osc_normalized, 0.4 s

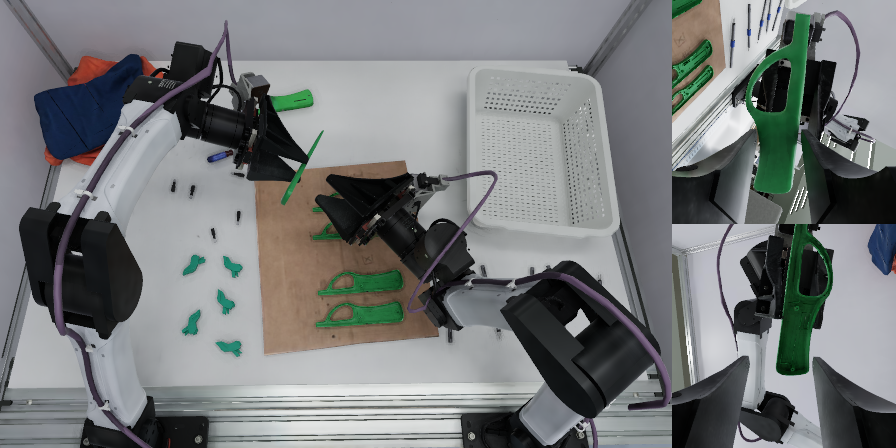R 341 2 223, 72 68 13, -11 29 -95, 54. L 387 61 221, -5 -92 -40, 22 -40 89, 33. Camera 10 10 870, 39 -2 -92, -1 -100 1

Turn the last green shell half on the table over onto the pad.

[-0.004, 0.003, -0.001, 0.008, -0.002, 0.003, -0.21, 0.002, -0.002, -0.002, 0.002, -0.002, 0.009, 0.52]
